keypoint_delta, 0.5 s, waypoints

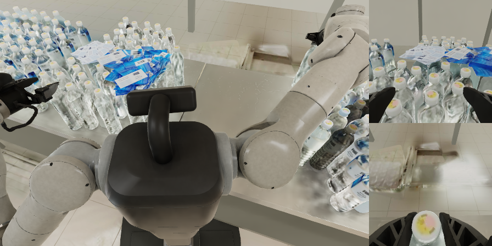R 570 521 835, 23 69 69, 95 -1 -31, 29. L -467 458 536, 31 27 91, 95 -2 -32, 82. Camera 771, -1 78 62, 100 2 0

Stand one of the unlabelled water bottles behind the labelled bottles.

R613501406579496475518497482
